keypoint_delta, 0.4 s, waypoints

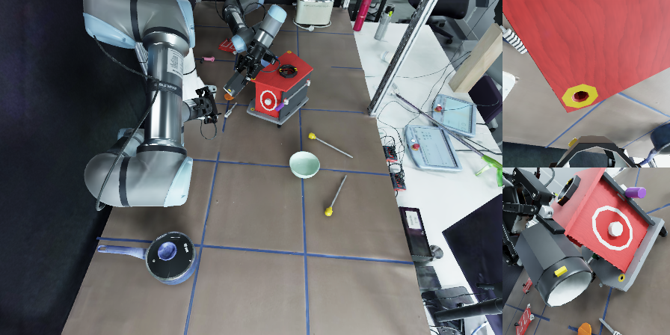R -140 804 896, 49 47 73, 23 74 -63, 87. L -43 752 984, -51 68 -52, 56 -19 -81, 66. Camera 1024, 1 82 57, 100 -1 0

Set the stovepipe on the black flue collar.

R462529520555488473508503482 L510462498495516532550511469
